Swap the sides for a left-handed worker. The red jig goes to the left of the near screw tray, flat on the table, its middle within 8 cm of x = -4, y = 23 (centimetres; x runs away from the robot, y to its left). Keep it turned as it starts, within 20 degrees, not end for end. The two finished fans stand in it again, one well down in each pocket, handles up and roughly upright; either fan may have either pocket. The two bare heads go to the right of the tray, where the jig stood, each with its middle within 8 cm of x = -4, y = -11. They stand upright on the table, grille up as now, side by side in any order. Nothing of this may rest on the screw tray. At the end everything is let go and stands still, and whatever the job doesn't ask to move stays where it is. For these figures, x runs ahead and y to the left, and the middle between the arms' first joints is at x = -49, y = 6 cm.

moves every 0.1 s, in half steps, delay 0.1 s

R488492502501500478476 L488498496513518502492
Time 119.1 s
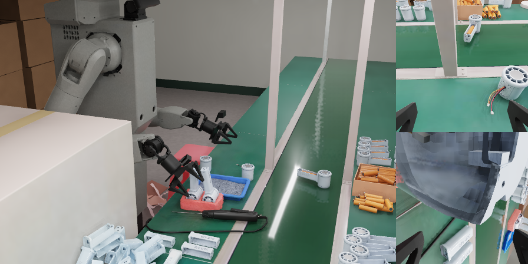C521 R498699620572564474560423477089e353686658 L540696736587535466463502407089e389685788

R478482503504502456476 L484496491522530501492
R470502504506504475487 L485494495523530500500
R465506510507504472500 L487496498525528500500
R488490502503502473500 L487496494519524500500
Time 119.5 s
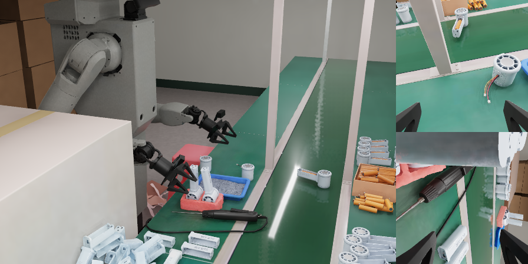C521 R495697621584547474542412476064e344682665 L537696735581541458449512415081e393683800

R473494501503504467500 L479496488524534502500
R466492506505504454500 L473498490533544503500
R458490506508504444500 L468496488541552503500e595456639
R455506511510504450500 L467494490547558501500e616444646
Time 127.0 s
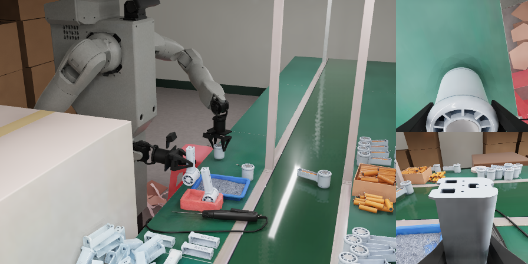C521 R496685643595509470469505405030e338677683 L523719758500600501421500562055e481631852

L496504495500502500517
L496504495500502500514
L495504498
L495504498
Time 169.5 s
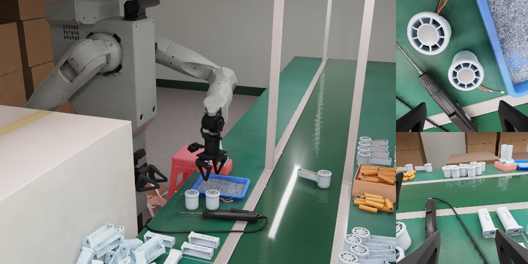C521 R469688607592509462461505408055e328670686 L512697638500600501564499577071e524635745

L503500503
hold
hold
hold
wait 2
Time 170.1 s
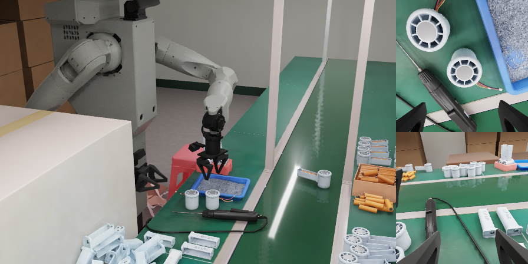C521 R469688607592509462461505408055e328670686 L513697638500600501564499577071e524634746

hold
hold
hold
hold
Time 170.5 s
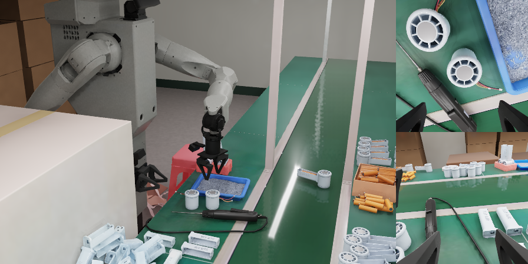C521 R469688607592509462461505408055e328670686 L513697638500600501564499577071e524634746

hold
hold
hold
hold
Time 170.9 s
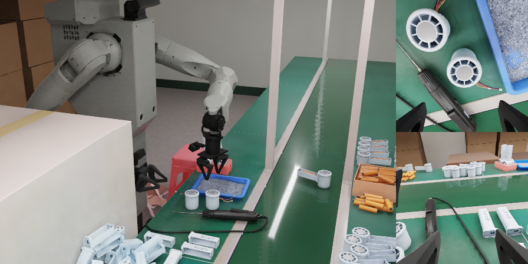C521 R469688607592509462461505408055e328670686 L513697638500600501564499577071e524634746

done
